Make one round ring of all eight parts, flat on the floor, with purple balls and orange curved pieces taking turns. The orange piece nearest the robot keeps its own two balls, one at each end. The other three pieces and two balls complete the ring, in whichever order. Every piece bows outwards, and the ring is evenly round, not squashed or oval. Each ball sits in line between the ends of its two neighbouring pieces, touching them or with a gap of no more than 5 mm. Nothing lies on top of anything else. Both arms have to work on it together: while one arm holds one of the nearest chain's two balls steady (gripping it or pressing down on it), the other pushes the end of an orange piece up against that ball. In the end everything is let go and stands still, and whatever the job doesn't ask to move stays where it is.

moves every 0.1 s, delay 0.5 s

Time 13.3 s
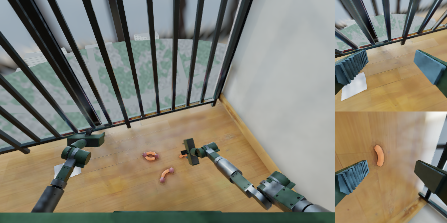C551 R533754373486587547477451584086e579643279 L397702376498569572600502501086e395653240 E500550

L504502501500501500500e500500501
L515509502498504499500e502500504
L530519502497508498500e506500508
L546527502496513498500e509500511
L558533500495516498500e510500515
L568536499495518497500e512500518
L576538495496520496500e514499520
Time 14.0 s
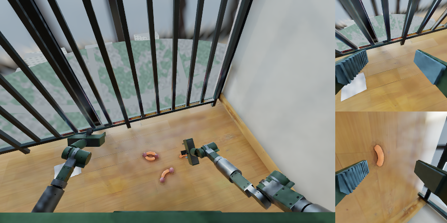C551 R533754373486587547476451584086e578643280 L400703376500570572600502498086e395653241 E500550

L581536491497521496500e516498522
L583535486497522496500e517497524
L583532483497522496500e518496526
L579528480498522497500e519495527
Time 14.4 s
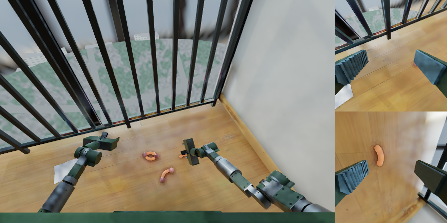C551 R533754373486587547476451584086e578643280 L424718376518575564597498475086e399653247 E500550

L573525477500521498500e519494526
L566523476501519498500e519493525
L556521476502518499500e519492525
L547518478502516500500e518491524
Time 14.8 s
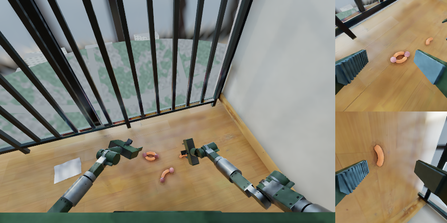C551 R533754373486587547476451584086e578643280 L460734369541576550583491444086e407652256 E500550

L538517480502514501500e517490523
L529515483503513502500e516490521
L521513486503511502500e514491518
L515511489502508502500e512492515
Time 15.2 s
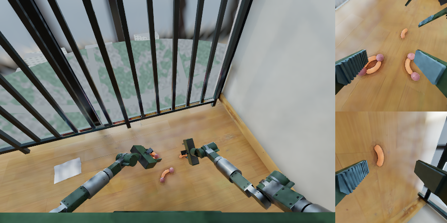C551 R533754373486587547476451584086e578643280 L488746358556575536561491421086e415649267 E500550

L510509492502506503500e510493512
L506506495502505502500e507495508
L503503497501503501500e504497504
Le500499501
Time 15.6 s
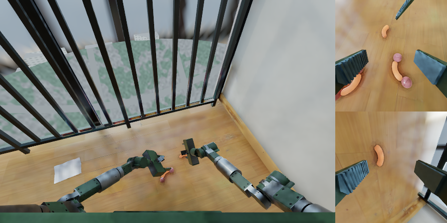C551 R533754373486587547476451584086e578643280 L502753349560575527544496410086e421646275 E500550

hold
hold
hold
hold
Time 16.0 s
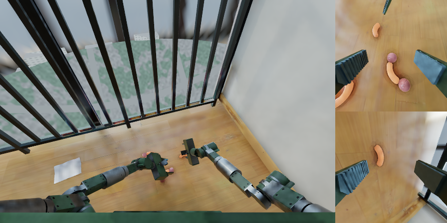C551 R533754373486587547476451584086e578643280 L504756346560576524537499407086e425643279 E500550

R499506500495500498486 L498505500500500500490
R498512502491499496486 L497510499500500500490
R496511504491499496495 L498511499
R494503505495500498500 L499506500
R495504506496500498485e479490521 L500509499501501500489
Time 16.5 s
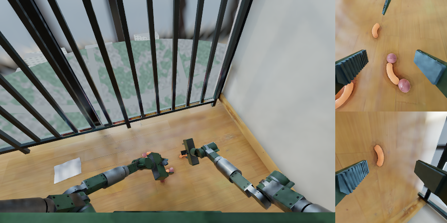C551 R533754373486587547476451584086e576640283 L505756346560576524537500407086e426643280 E500550

R498506503495501498485 L499507499500500500489
R498509501494501498495 L500510498500501500495
R498507502496500498500 L499509497
R498508502496499498500e495516502 L499510499
